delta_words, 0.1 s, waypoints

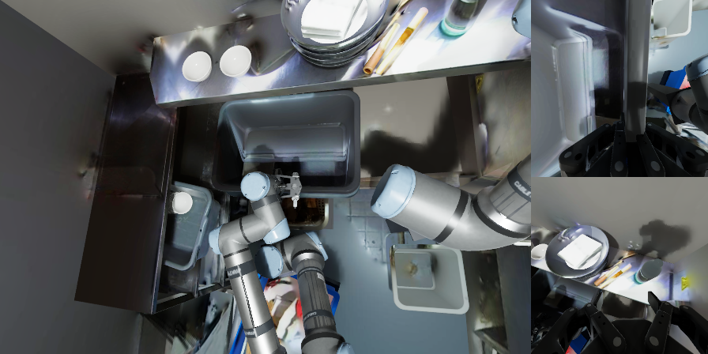R 240 485 461, -14 87 48, 96 1 27, 87. L -229 960 185, 1 99 16, -6 16 -99, 10. Camera 1206, -29 93 22, 96 29 0

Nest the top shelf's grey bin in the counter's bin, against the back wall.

R open 1 L right 1 down 29 near 3 tipaway 3 close 10
